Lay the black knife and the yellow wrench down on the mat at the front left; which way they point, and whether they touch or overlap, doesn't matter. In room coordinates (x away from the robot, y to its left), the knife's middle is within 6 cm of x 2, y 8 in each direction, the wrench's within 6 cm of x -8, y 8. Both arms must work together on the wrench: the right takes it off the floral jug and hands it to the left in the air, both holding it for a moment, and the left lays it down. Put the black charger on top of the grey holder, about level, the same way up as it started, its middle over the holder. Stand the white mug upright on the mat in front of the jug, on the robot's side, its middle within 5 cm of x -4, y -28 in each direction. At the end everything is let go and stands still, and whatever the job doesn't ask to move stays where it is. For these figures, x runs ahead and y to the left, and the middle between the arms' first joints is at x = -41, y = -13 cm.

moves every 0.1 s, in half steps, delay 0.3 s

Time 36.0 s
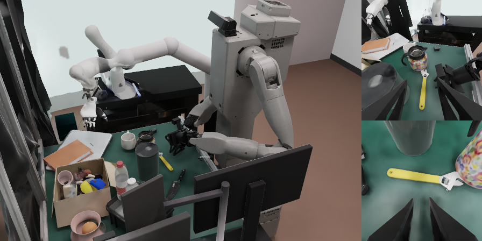C535 R483837655447572456436500577047e583786760 L482792638442543569579508561056e620779578

R504504501
R504504501
R504502501
hold
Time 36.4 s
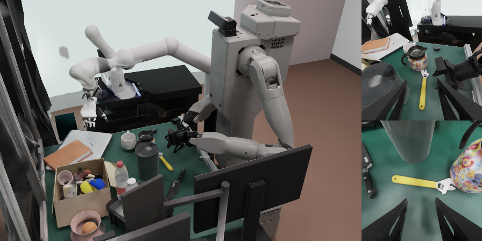C535 R483834654447571455436501577055e583786760 L482792638442543569579508561056e620779578

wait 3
R498500499500498500500e497500501
R492498493499494502500e492502497
R486496486499488504500e487504495
R479496482498482506500e482506491
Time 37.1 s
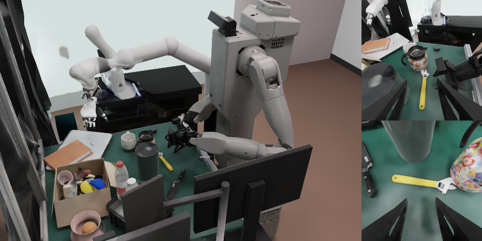C535 R483834654447572454436501577055e583786760 L482792638442543569579508561056e620779578

R472492479500476506500e474508488
R470492478500472506500e471510487
R472492477501470504500e468510484
R475496482503470503500e466510483
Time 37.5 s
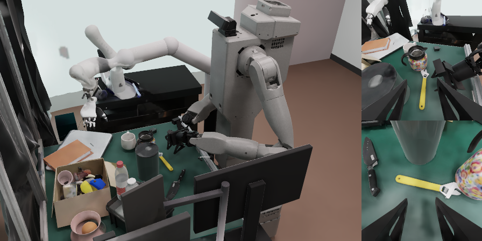C535 R481834651454570446424500565055e580787759 L482792638442543569579508561056e620779578

R478498485504470501500e466510483
R482502491507470498500e466510483
R484504498508472496500e466508483
R485504501508474496500e468508484
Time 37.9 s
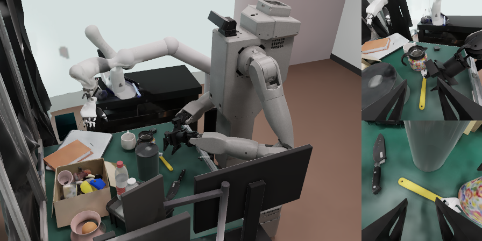C535 R478833648465571439413499549055e575789757 L482792638442543569579508561056e620779578

R487506506508478496500e473506486
R489506507508484496500e477504487
R492502505505488498500e483504489
R495500502504492499500e488502493
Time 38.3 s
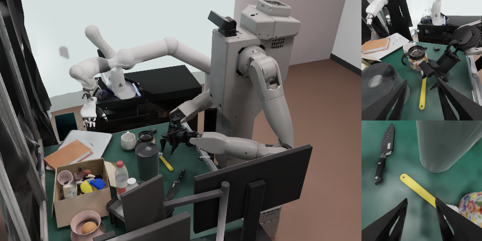C535 R476835649479575438405500532055e570790754 L482792638442543569579508561056e620779578

Re493502495
hold
hold
hold
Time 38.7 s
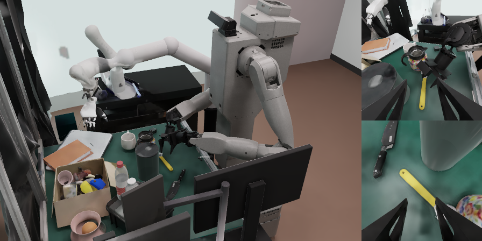C535 R475835650484578439404500526055e567791753 L482792638442543569579508561056e620779578

hold
R495514490500500500531
R492528480500500500531
R492538476498500499519
R493540474
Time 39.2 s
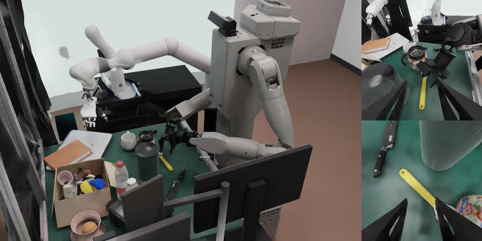C535 R475836649484578439404501526067e567791752 L482792638442543569579508561056e620779578

R496538482
R500536489
R512518502e519500490
R526508510e532498499
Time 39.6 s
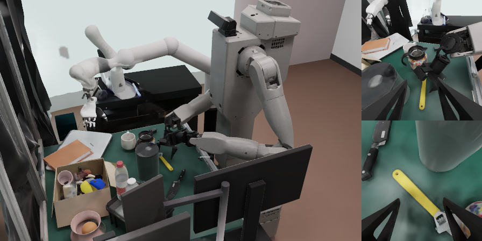C535 R473845646484577439404501527085e567792748 L482792638442543569579508561056e620779578

R548500509
R555502514
R557504514
R558506517
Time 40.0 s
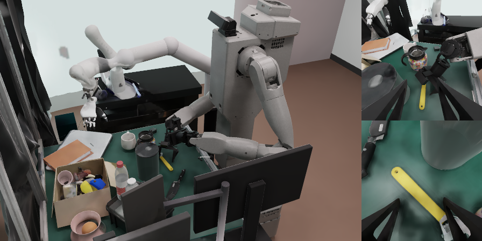C535 R477846646483577439404500527085e570791747 L482792638442543569579508561056e620779578

R553504513
R553506513
R538504507
R528500504
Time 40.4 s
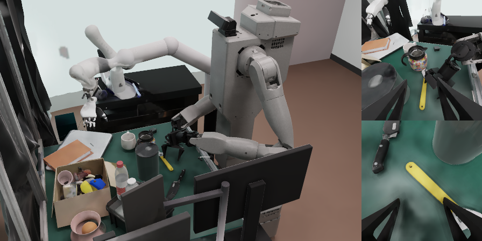C535 R486846648483577438404501527085e578790750 L482792638442543569579508561056e620779578

R525500503
R523498500e527496495
R522500499e526496493
R524502498
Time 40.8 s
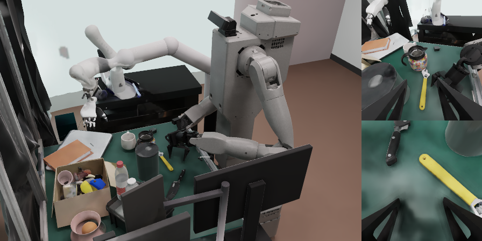C535 R492847649484577438404501527085e583788752 L482792638442543569579508561056e620779578

R518498496
R518498498
R518498498
R514498497
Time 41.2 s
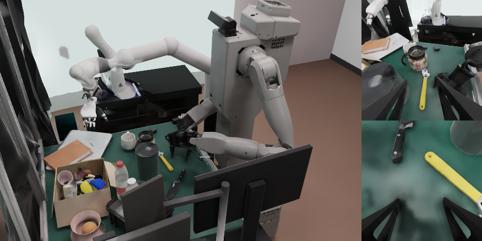C535 R496847650484578439404501527085e587788752 L482792638442543569579508561056e620779578

R507498498
hold
hold
hold
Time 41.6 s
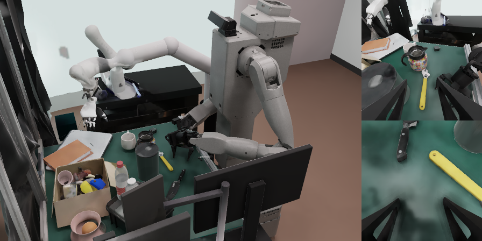C535 R498847650484578439404501527085e588787752 L482792638442543569579508561056e620779578

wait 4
R498474510493500502493
R497446520486500503493
R492432533481502506485
R485442548483506505490
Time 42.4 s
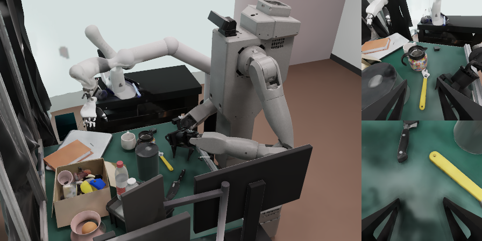C535 R498845649484576438404501526083e590786753 L482792638442543569579508561056e620779578

R487448546483506505494
R485456546484508503495
R479466552486512503495
R472474558489516502493 L493520506498502495500
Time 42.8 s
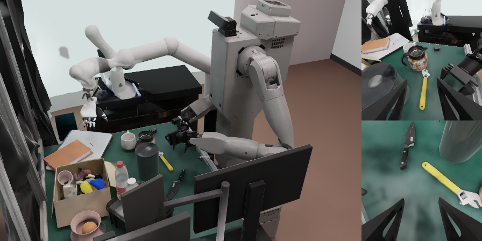C535 R494832657478567429405500530068e594784758 L482792638442543569579508561056e620779578

R472476558489518502500 L489538513496506492500
R473474556488518504490 L484544515495506492500
R471474555488518504493 L479534511494506493500
R470474557488518504500 L480532514496506494500
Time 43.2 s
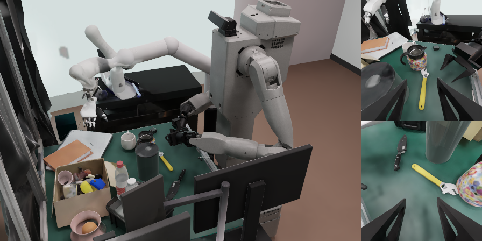C535 R489826668469560426408500539059e600781761 L482797639445546570581506559056e618779578

R468474559489518507493 L480530514496504494500
R468472559489518507492 L481532510496504494500
R470474557490518505495 L484530513496506494500
R480482537492512504500 L486518508
